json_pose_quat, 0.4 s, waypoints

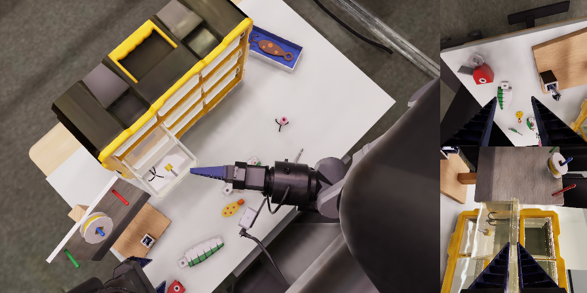R 291 43 196, 74 66 -7, 6 5 100, 13. L 205 262 87, -1 -28 -96, 98 -18 4, 55. Camera 178 82 1016, 14 -14 -98, -71 -71 0
{"right": {"position": [0.291, 0.043, 0.196], "rotation": [0.277, 0.300, 0.669, 0.621], "gripper": 0.013}, "left": {"position": [0.205, 0.262, 0.087], "rotation": [0.107, 0.764, 0.630, -0.094], "gripper": 0.055}}

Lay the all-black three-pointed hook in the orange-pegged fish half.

{"right": {"position": [0.290, 0.044, 0.196], "rotation": [0.276, 0.297, 0.670, 0.622], "gripper": 0.028}, "left": {"position": [0.192, 0.254, 0.159], "rotation": [0.106, 0.764, 0.630, -0.093], "gripper": 0.011}}
